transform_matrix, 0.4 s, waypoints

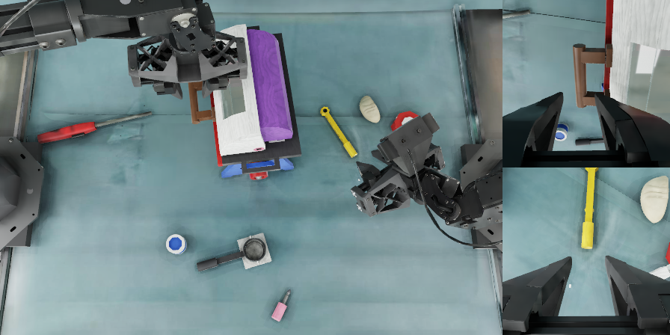R 56 -204 49, 56 37 -74, 55 -83 0, 29. L 125 91 186, 1 6 -100, 12 -99 -6, 28. Camera -155 2 783, 26 0 -97, 1 -100 0
right matrix: 0.618 0.551 0.560 0.056 0.407 -0.834 0.372 -0.204 0.672 -0.002 -0.740 0.049; gripper: 0.029
left matrix: 0.992 0.123 0.007 0.125 0.122 -0.991 0.058 0.091 0.014 -0.057 -0.998 0.186; gripper: 0.028

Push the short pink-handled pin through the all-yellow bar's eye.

right matrix: 0.630 0.511 0.585 0.055 0.366 -0.859 0.357 -0.199 0.685 -0.010 -0.728 0.051; gripper: 0.030
left matrix: 0.992 0.123 0.006 0.125 0.122 -0.991 0.062 0.091 0.014 -0.061 -0.998 0.185; gripper: 0.030
